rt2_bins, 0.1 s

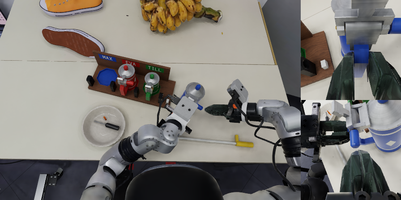R 276 -161 119, 27 82 -50, 67 -53 -51, 0. L 299 -95 87, 70 -47 -53, -60 -79 -9, 14. Camera 79 30 678, 39 -2 -92, -5 -100 0

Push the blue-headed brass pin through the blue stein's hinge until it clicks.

0 129 129 128 128 128 128 255 128 128 128 128 128 128 255
